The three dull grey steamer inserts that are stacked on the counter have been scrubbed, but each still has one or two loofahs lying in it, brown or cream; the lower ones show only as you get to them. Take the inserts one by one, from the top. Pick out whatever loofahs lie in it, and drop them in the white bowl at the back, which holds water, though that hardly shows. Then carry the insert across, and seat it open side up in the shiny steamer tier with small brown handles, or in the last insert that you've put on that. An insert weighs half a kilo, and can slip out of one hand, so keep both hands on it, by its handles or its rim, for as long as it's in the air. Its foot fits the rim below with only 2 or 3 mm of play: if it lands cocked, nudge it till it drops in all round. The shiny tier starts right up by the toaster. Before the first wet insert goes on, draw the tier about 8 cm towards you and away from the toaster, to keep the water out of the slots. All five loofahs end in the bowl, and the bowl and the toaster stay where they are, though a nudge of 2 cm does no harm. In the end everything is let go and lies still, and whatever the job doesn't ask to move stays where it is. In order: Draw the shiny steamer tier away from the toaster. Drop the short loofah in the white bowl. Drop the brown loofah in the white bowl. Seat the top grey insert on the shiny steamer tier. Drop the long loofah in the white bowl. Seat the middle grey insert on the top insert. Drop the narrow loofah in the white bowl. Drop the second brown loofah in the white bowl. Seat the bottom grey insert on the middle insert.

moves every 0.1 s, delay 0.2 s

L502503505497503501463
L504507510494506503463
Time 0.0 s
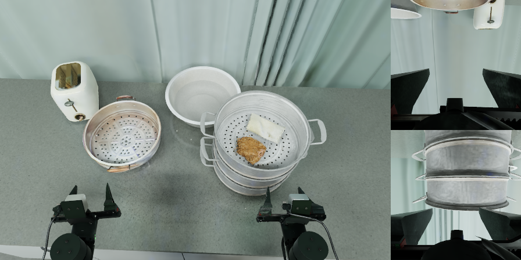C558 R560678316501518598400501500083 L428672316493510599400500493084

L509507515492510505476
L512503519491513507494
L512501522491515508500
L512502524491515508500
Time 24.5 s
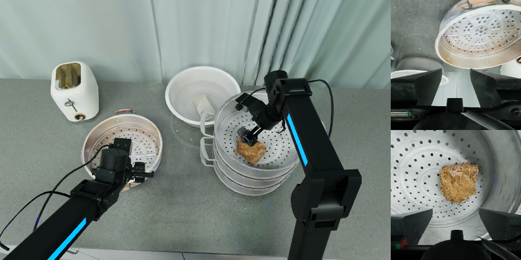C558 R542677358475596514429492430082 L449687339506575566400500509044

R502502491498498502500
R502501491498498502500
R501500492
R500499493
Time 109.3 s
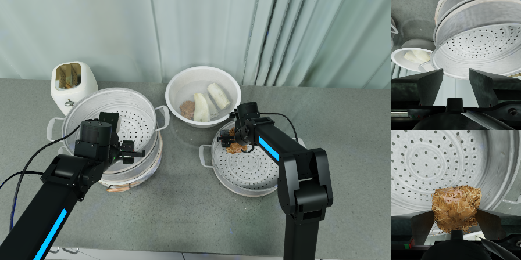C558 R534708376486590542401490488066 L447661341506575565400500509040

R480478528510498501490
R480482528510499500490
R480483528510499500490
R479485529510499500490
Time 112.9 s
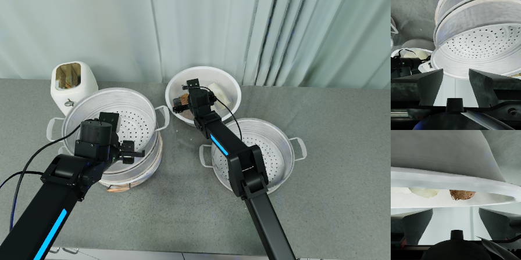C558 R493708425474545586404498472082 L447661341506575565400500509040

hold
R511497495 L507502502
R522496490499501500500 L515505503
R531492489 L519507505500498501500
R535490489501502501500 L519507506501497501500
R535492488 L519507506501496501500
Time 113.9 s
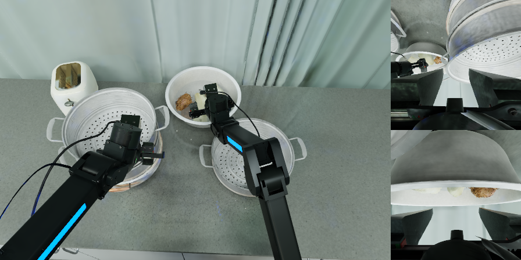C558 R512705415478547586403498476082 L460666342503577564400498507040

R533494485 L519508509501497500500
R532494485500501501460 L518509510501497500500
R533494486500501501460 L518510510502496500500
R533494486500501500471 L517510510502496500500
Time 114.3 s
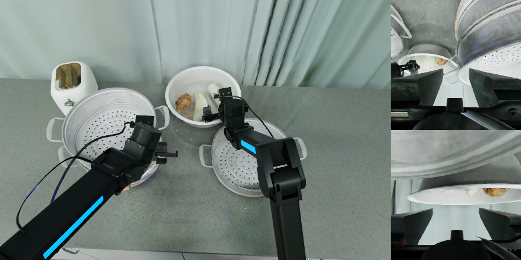C558 R525704409481547586402499479069 L468671345502577564400498505040

R532495485500501500491 L517510511501497499500
R532495485500501500500 L516512511501497499500
R532496485500501500500 L516513511501497499500
R533496485500501500500 L515513511501497500500
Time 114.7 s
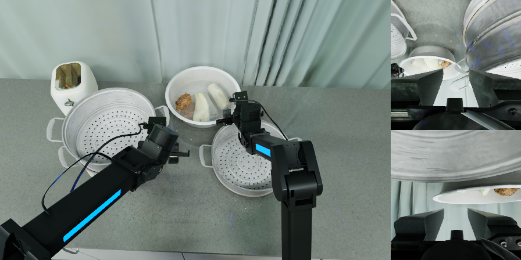C558 R538702403483547586402499482041 L475676347500577564400498503040

R532496485499501500500 L515513511502497500500
R532496485 L515514511502497500500
R532496484500501500500 L515515511
R532498484 L514514512501497499500
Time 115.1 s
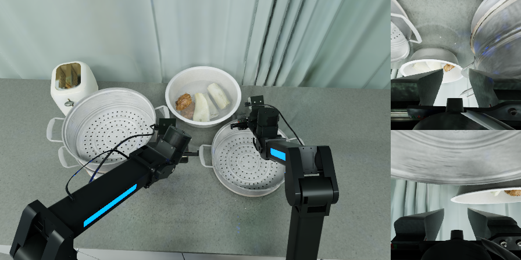C558 R550700397486548586401499484041 L481683350499577564400498501040

R532497484500501500500 L514514512501497499500
R532497484500501500500 L514515511
R532497484500501499500 L514516510501498500500
R532498484499501500500 L514516511
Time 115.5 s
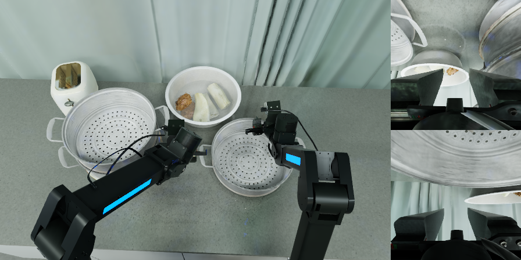C558 R563700390489549587401500487041 L486689354498577564400499499040

R532499484 L515516511501497500500
R531501483499500500500 L515516511501497500500
R531503482499500500500 L514516510501497500500
R530504483499501500500 L514516510500497500500
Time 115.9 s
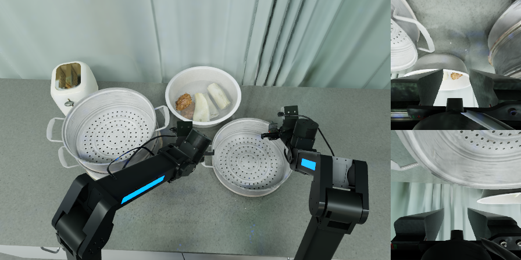C558 R577699384492549587401501490041 L492695357497577563400499497040

R530505483 L514516510
R517503489 L508511506
R514504490500499501500 L506510505
R513505490 L507509507501497501500
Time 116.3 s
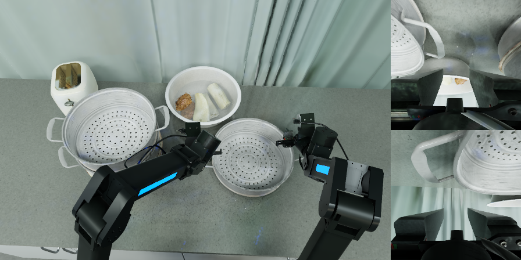C558 R588701378494551586400501493041 L497701359497578563400499496040

R516507489500500501500 L508511506
R511506492 L504508503
R506506494 L502506503
R504506495 L503506505
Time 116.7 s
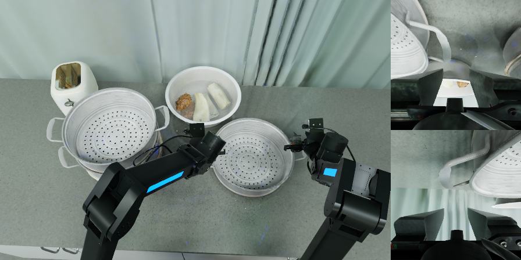C558 R593703375495550586400501494041 L500704361496578563400499494040

R506507494499500501500 L503507504
R505507494 L502506503
R504506495 L502505503
R504506495 L502505503
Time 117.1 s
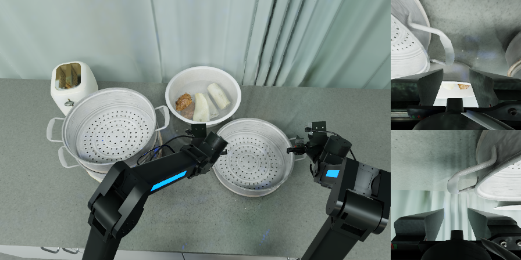C558 R595705374495550586400501494041 L502706361496578563400499494040

R504505495 L502505503
R503505495 L502505503
R501503497 L501503503
R499502498 L500502502
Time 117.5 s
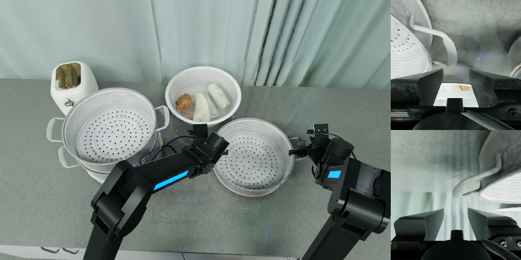C558 R598706372495551586400501494041 L503707362496578563400499494040

R498501498 L499501501
R498501498 L499502501
R498501498 L499502501
R498501499 L499502501
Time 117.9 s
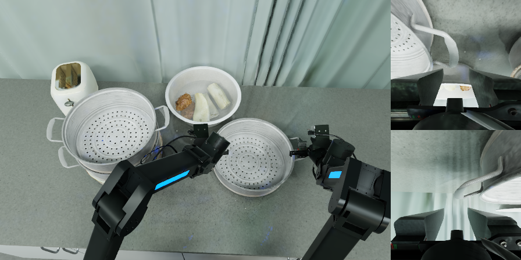C558 R598707372495551586400501494041 L503707362495578563400499494040

hold
hold
hold
hold
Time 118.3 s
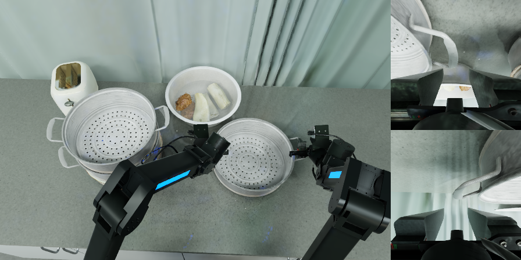C558 R597707372494551586400500493041 L503708363495577563400498493040

R500508499 L500507500
R500514499 L500513500
R500514500 L500515500
R500510501 L499514499
R501507502 L499511499
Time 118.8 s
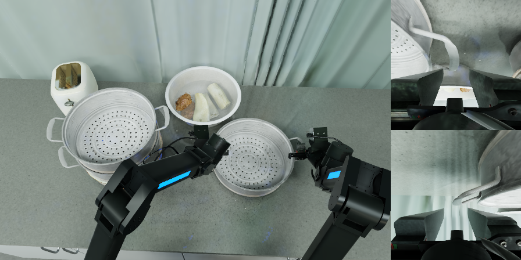C558 R597711371494552585400499493041 L503711363495577563400498493040

R500506501 L499510499
R500506501 L498510499
R500506501 L498510499
R500507501 L498510499
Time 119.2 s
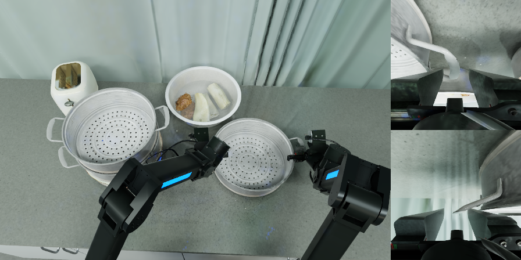C558 R597714371494551586400500493041 L503714363495577564400499493040

R500504501 L498507499
R500502501500500500460 L498504499499499500461
R499502500499500501460 L498502499500499500461
R500501500499501500474 L498502499500500500475
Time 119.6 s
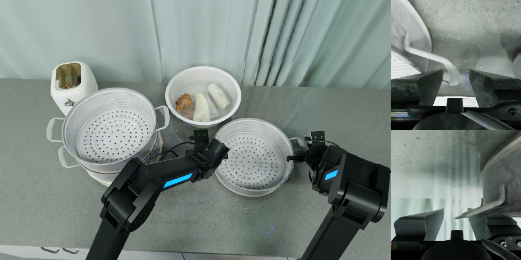C558 R597716372493550586400500493026 L503716363495577564400499493026

R504503499499503499491 L495502500500499501492
R505503498499503499491 L495502500500499501492
R505502499499503499491 L495502500499499501492
R504502499499502499491 L496501500
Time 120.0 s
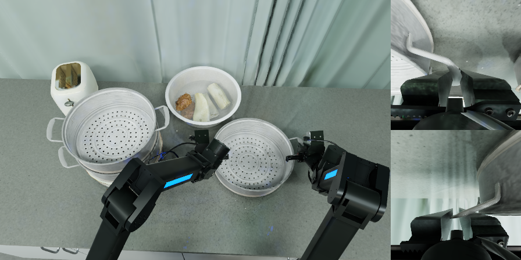C558 R596715372491550586400498491010 L504716363496577564400500494009

R504502499 L497501499
R504502499 L498502499
R504502499 L498501499
R503502499
R503502499
R503502499
R503502499
R503502499
R502502500
R502502500
R502502500
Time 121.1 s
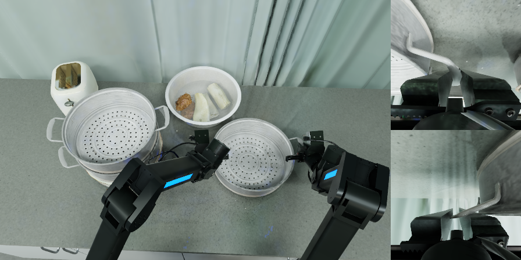C558 R596715372492550586400499491010 L504716363496577563400500494009

R502502499
R502501499
R502501500
R502502499
R502502499
R502501499
R502501499
R502493499 L499492500
R502484499 L499484500
R501472500 L499471500
R501459503 L499460502
R493443508506500499491 L491448506504499499492
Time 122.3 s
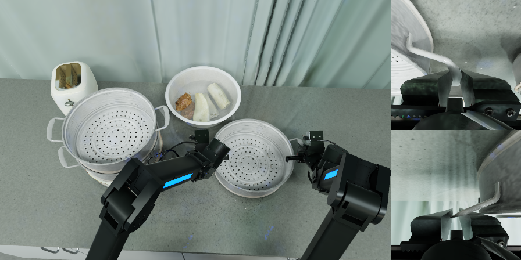C558 R595715370492555583400497492010 L503714361495580560400498495009

R485432511508500498491 L483440508506499498492
R479427511508499498491 L476435509506499499492
R477426510508499499491 L475433508506499499492
R476427508507499500491 L474433507505499499492
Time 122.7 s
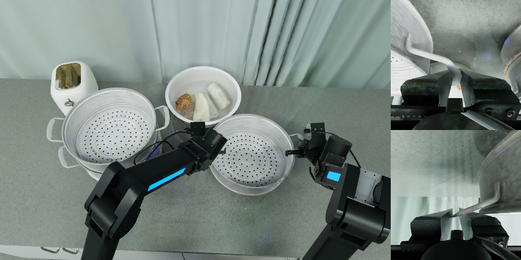C558 R590699370493557582400498493010 L498698360495580559400497494009

R474426508508499500491 L472431508505499499492
R472426508508499500491 L470432508506499499492
R470427507508499500491 L468433507506499499492
R466429507507499501491 L464436507505499499492
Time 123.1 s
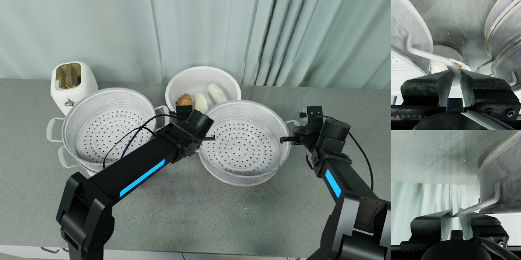C558 R580678370494557582400499493010 L488678361495580559400497495009

R462431506507500501491 L461437507505499499492
R462439506508499501491 L461445507506499499492
R464447506508499502491 L463453506506499499492
R467455506508499502491 L466461507506499499492
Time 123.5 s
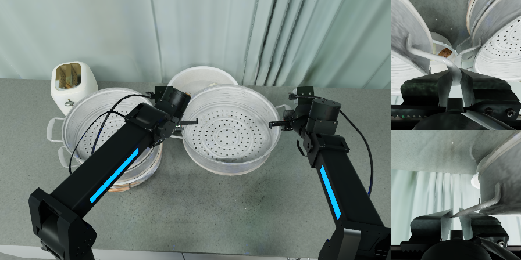C558 R566660371494557582400501493010 L474660362495581558400497495009

R467458506508500502491 L466463507507499499492
R467460506508500503491 L466466508508499499492
R466461507508500503491 L465467509508499499492
R465464507508499504491 L464469509508499499492
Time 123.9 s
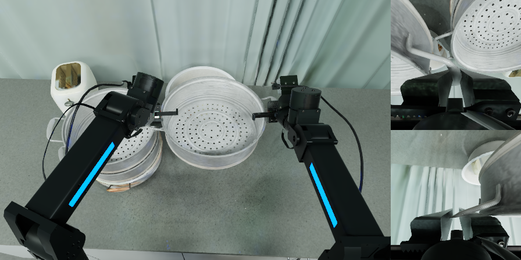C558 R554652372495558582400502492010 L462652362495582558400498494009

R464467507508499504491 L463471509508499499492
R464469506508499504491 L463473509508499499492
R463471506508500504491 L462474509508499500492
R462473507508500505491 L461475509508499500492
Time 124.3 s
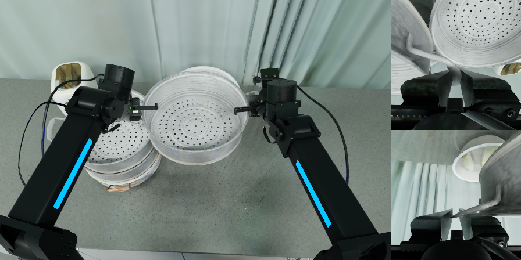C558 R541648373496557582400503492010 L449649363496582557400499494009

R462473507508500505491 L461476510509499500492
R463474507508500505491 L462478510509499500492
R463476506508500505491 L462478510509500500492
R463477506508500505491 L461479511509500501492
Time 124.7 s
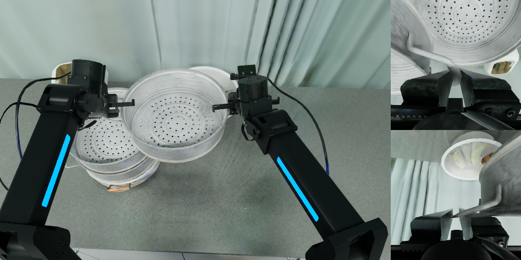C558 R527647374496557582400504492010 L435647364496583556400500494009

R463478506507500505491 L462480511509500501492
R464481506506500504491 L463483512509500501492
R464482506506500504491 L463484512509500502492
R464483506506500505491 L462484512509501502492
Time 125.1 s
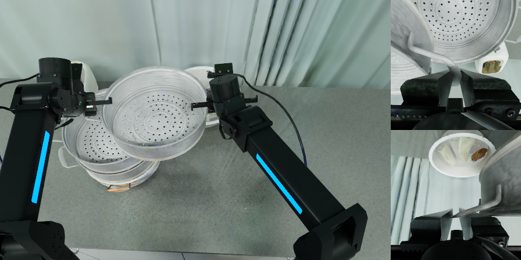C558 R513646375495556583400504492010 L421647365497582557400501493009

R464484506506500505491 L462484513509501502492
R463485505506500505491 L462485513509501502492
R463487505505500505491 L462487512509501502492
R464489505505500505491 L462489511509501503492
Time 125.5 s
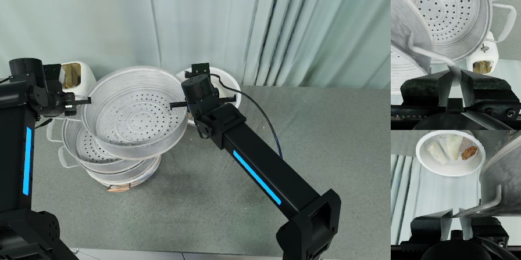C558 R500647377496555583400505492010 L407648366498582557400502493009

R465491505505500505491 L463489512509501503492
R478488504505500505491 L476486513509501503492
R481488504504500505491 L480486512509501503492
R481488505504500505491 L479487513509501503492
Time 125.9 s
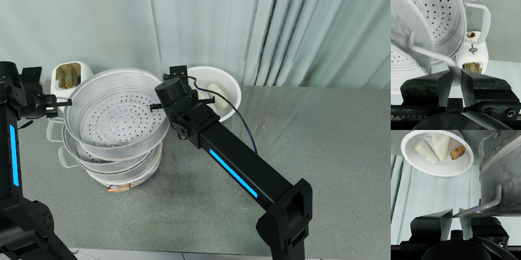C558 R487651377496555584400505492010 L395652366498583556400503493009

R478490504504500506491 L476487512509501504492
R484489503504500506491 L483486512509501504492
R488487504504500506491 L486485512509501504492
R489486504505500506491 L487484513510501504492
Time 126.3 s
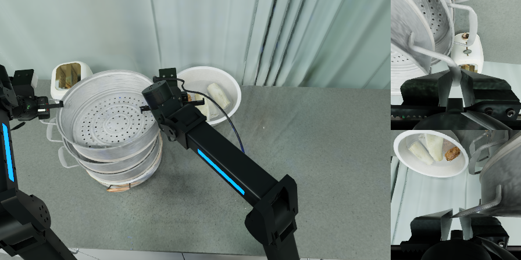C558 R482653378496555583400506492010 L389654367498583556400503492009

R488488504504500506491 L486485513510501504492
R488487504504500506491 L487485512509501504492
R489488504504500506491 L488486512509501503492
R490488503504500506491 L489485512509501504492
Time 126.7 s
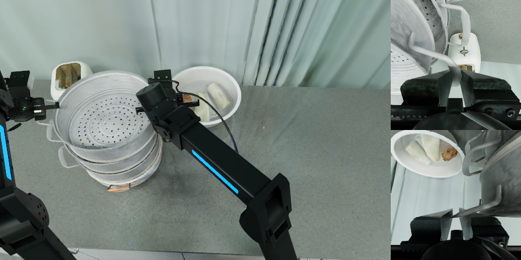C558 R479654378497554584401506492010 L386655367498582557400503492009

R490487504504500506491 L489484512509501504492
R491486504504500506491 L490484512509501503492
R494485503504500506491 L493483512509501503492
R496483503504500507491 L495481512509501503492
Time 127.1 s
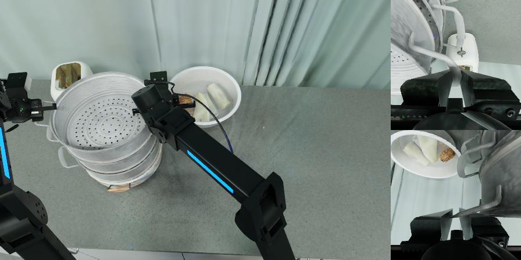C558 R476656379497554584401506492010 L384657367498583556400503492009

R496483503504499507491 L495480512509501504492
R496483503504499507491 L495480512509501504492
R496483503504499507491 L495480511509501504492
R497484502503499506491 L496483510508501503492
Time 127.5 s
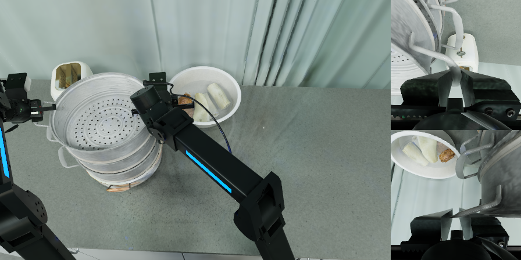C558 R476656379497554584400506493010 L384657368498582557400503493009

R496489501502499505491 L496487507506500503492
R496494500500499504491 L496492503503500502492
R496497500500498503491 L496496501
R497499499 L496499500
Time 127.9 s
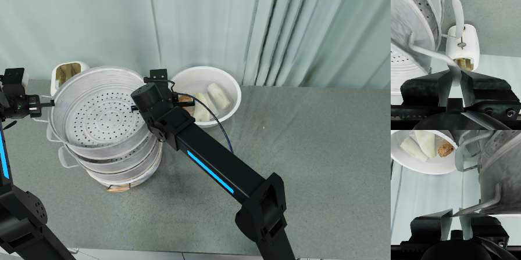C558 R476652379496551586400503494010 L384653370498578562400502494009

R497500499 L497501500
L498501500
hold
hold
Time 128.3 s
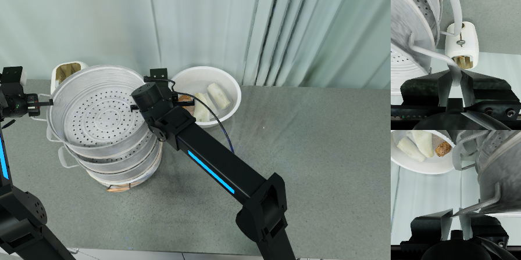C558 R476652379494551586400501493010 L383652370498578563400501495009

L499502500
L499502500
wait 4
R500502500498500499491 L499503499498499500492
R499504500497500499491 L499506498497499500492
R499508500497500499491 L499509498497499500492
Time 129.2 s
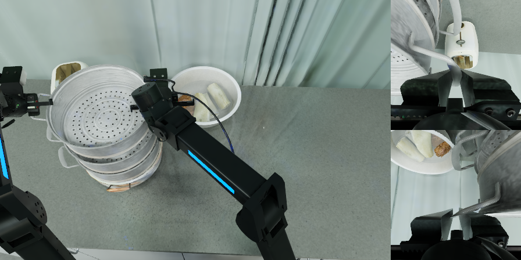C558 R475652379493552585400501492010 L383652371498578563400502494010

R499512500497501499491 L499511498496499500492
R500514500 L500512499
R500514500 L500513499
R500513501 L500511499
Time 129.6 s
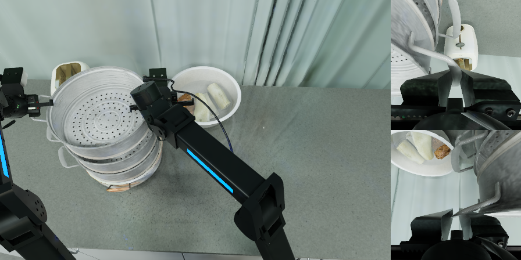C558 R475653379493554584400501491010 L383655371498580561400502494010

R501510502 L500509500
R501510502 L501508500
R501509501 L501507499
R501506501 L501504499
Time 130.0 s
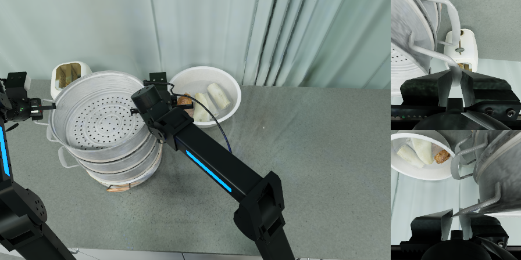C558 R475657379494555583400502491010 L382659371498580560400502493010

R501504501 L501503499
R501504501 L501503499
R501504501 L501503498
R501504501 L501503498
